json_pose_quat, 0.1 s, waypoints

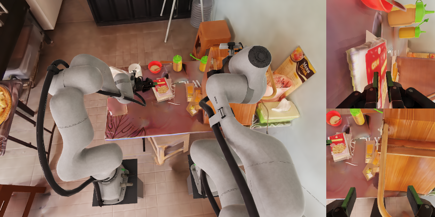R 344 -325 410, 49 1 -87, 1 -100 0, 85. L 579 0 52, 31 -86 -42, 11 -40 91, 13. Camera -182 -32 1103, 47 -1 -88, -7 -100 -2
{"right": {"position": [0.344, -0.325, 0.410], "rotation": [0.003, -0.967, -0.004, -0.253], "gripper": 0.085}, "left": {"position": [0.579, 0.000, 0.052], "rotation": [0.531, 0.831, 0.130, 0.104], "gripper": 0.013}}

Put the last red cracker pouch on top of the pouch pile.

{"right": {"gripper": 0.086}, "left": {"position": [0.578, 0.003, 0.052], "rotation": [0.533, 0.829, 0.129, 0.105]}}
